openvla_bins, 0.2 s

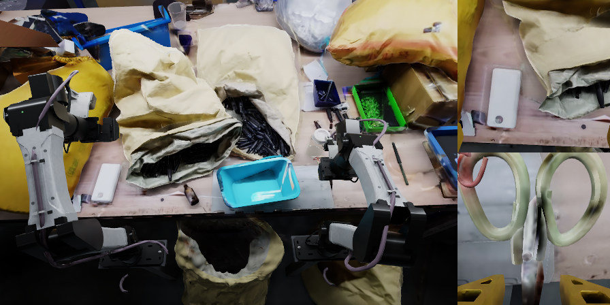R 337 77 896, 5 39 92, 100 -2 -5, 34. L -373 -53 756, -1 7 100, 100 -6 1, 94. Camera 926, -2 -50 -87

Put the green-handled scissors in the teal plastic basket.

116 125 124 127 115 104 0 128 128 128 128 128 128 255
